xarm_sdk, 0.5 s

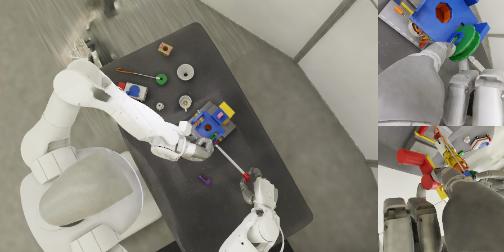R 559 -223 276, -9 49 -87, -98 -20 -1, 18, tips -46 -85 193, -44 -110 193, -23 -77 97, -4 -81 91, 15 -88 82. L 497 -34 288, 76 18 -63, 23 -97 0, 14, tips -41 86 194, -40 108 193, -21 75 100, -1 76 94, 18 83 84. Camera 385 -87 1322, 8 14 -99, 87 -50 0
right.set_servo_cartesian([559.2, -222.7, 275.9, -179.5, 30.0, -78.4])
right.set_gripper_position(159)
right.move_thumb(-45.7, -84.8, 192.7)
right.move_index(-43.6, -110.2, 193.4)
right.move_middle(-23.1, -77.4, 96.7)
right.move_ring(-3.6, -80.5, 90.8)
right.move_little(15.5, -87.7, 82.0)
left.set_servo_cartesian([497.0, -33.5, 288.1, -179.6, -51.1, 12.8])
left.set_gripper_position(123)
left.move_thumb(-40.7, 85.7, 193.9)
left.move_index(-40.2, 108.4, 193.5)
left.move_middle(-20.6, 75.4, 100.5)
left.move_ring(-1.0, 76.1, 94.2)
left.move_little(18.2, 82.8, 84.5)

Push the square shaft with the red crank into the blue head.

right.set_servo_cartesian([557.8, -215.6, 276.2, -178.4, 30.3, -78.4])
right.set_gripper_position(0)
right.move_thumb(-45.9, -84.5, 192.9)
right.move_index(-43.5, -110.0, 193.3)
left.set_servo_cartesian([497.2, -33.7, 288.0, -179.5, -51.0, 12.7])
left.set_gripper_position(0)
left.move_thumb(-40.7, 85.6, 194.0)
left.move_index(-40.1, 108.3, 193.4)
